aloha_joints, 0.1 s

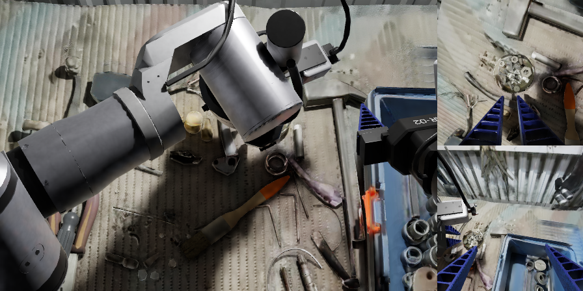R joints -11 -7 -7 -139 -15 88 -93, 437 -217 192, 81 13 -57, 16 -99 -1, 103. L joints -76 15 -59 -58 53 73 95, 485 -41 59, 28 -14 -95, -87 -45 -19, 22. Camera 140 9 831, 36 -1 -93, -2 -100 0
[-1.331, 0.255, -1.028, -1.018, 0.916, 1.276, 1.654, 0.21, -0.187, -0.117, -0.128, -2.432, -0.257, 1.530, -1.631, 1.00]

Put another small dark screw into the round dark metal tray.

[-1.255, 0.398, -1.027, -1.304, 0.956, 1.418, 1.569, 0.21, -0.187, -0.117, -0.128, -2.432, -0.257, 1.530, -1.631, 1.00]
